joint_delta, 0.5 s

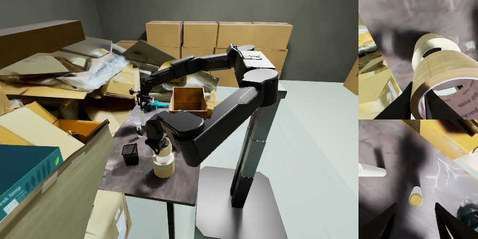R joints -71 27 86 -52 -78 9 52, 632 -175 162, 32 24 -92, 59 -81 -1, 56. L joints 77 -52 -102 106 90 36 -67, 404 259 176, 0 0 -100, -32 -95 0, 16. Camera 216 869 793, 11 -82 -56, -99 -14 0

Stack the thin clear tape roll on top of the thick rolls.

R513488503524509509480499 L482511493489493504518484
